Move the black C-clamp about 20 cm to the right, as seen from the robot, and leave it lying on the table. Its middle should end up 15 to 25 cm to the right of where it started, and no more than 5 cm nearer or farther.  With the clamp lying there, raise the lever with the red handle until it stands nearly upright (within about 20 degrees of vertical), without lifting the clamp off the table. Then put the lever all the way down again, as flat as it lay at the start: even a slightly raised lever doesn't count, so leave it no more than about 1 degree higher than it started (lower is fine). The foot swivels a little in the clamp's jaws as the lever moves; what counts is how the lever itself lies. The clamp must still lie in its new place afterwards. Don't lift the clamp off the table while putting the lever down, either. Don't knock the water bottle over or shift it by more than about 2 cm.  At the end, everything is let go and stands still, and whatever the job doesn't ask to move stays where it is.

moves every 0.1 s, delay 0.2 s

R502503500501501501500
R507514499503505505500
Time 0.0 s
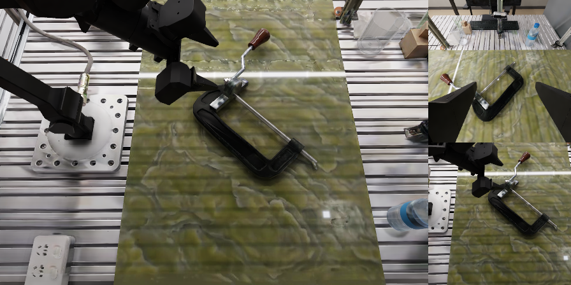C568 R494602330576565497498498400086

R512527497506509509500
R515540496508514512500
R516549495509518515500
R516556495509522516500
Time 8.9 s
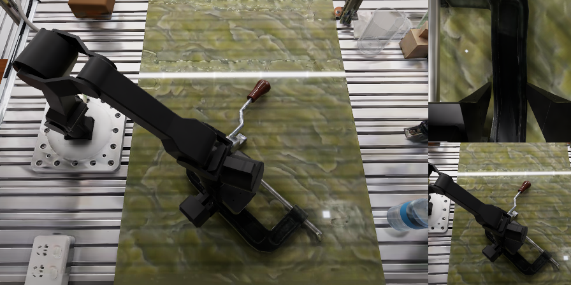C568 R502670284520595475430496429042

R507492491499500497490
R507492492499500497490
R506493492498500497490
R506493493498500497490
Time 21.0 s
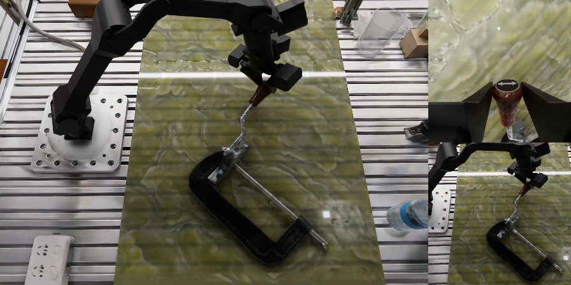C568 R528659355528594481568467434038

R498487497503502498500
R498486498503502498500
R498484497503502497500
R497484496503502497500
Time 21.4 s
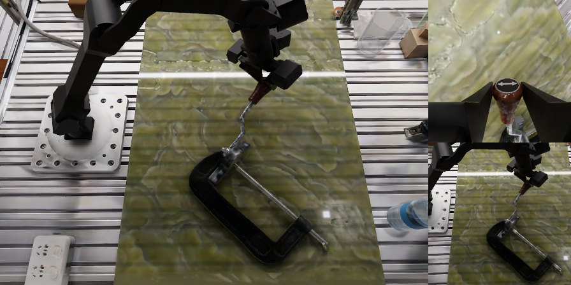C568 R527653354531594484565467431038

R497484496503502497500
R498487497502501498500
R498487497503501498500
R497485495503502498500
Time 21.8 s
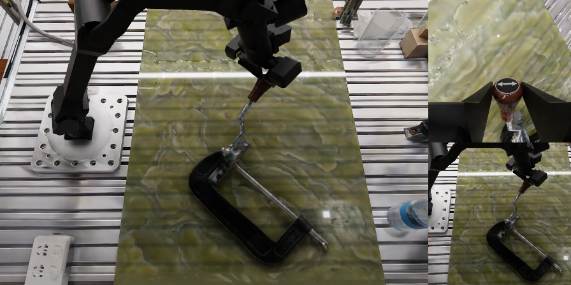C568 R526648353533594487563468429038

R496483495504502497500
R496484495504502497500
R497489495502502498500
R497488495502501498500
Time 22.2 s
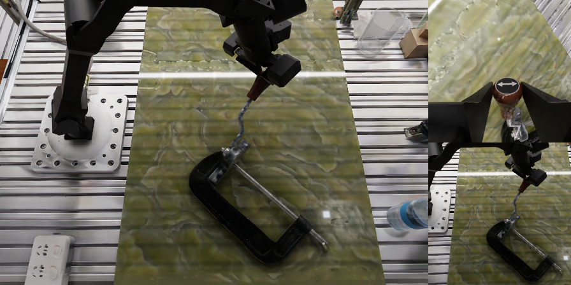C568 R524643351535593491561470426038

R496487495503501498500
R495485493504502498500
R495486493504502498500
R496489494503502498500
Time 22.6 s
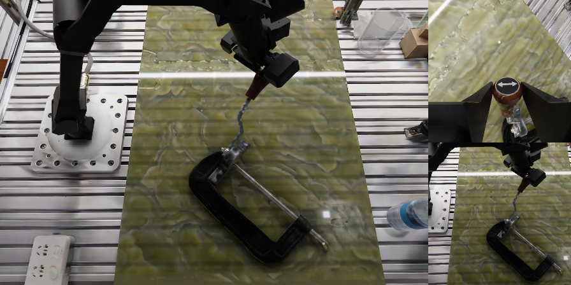C568 R522638349537593495559472424039

R495489495503501498500
R494488493503501498500
R494487492503502498500
R494487492503502498500
